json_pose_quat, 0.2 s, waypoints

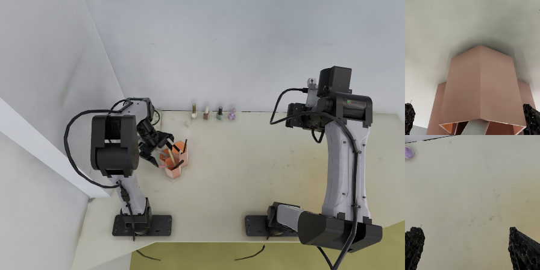R 261 -273 293, 49 -8 -87, -17 -98 0, 70. L 248 175 52, -29 -35 -89, 81 -59 -3, 86. Camera -141 44 856, 52 -2 -85, 0 -100 3
{"right": {"position": [0.261, -0.273, 0.293], "rotation": [0.020, 0.963, -0.085, 0.255], "gripper": 0.070}, "left": {"position": [0.248, 0.175, 0.052], "rotation": [0.093, 0.864, 0.446, -0.213], "gripper": 0.086}}

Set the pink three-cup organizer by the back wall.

{"right": {"rotation": [0.017, 0.963, -0.081, 0.256], "gripper": 0.071}, "left": {"position": [0.255, 0.170, 0.043], "rotation": [0.098, 0.868, 0.446, -0.197]}}
